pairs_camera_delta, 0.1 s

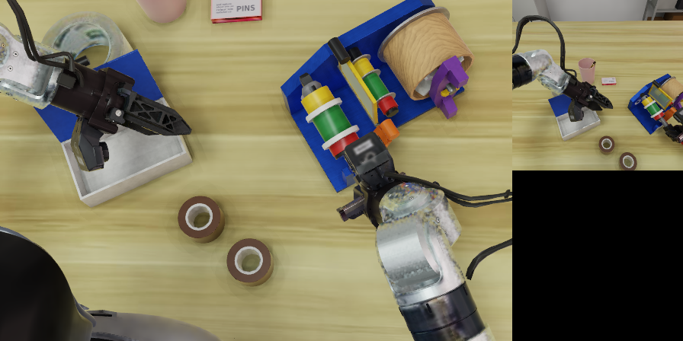R 128 20 831, -12 -16 98, -86 50 -2, 20. L -90 -46 807, 83 33 44, 45 6 -89, 46. Camera 877, -14 -30 -94

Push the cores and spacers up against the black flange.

R: position x=+3 y=-2 z=-7 rotation rx=+0.1 ry=+0.5 rz=+0.2 grip=-20 | L: position x=+0 y=+0 z=+0 rotation rx=-0.1 ry=+0.1 rz=+0.0 grip=-1
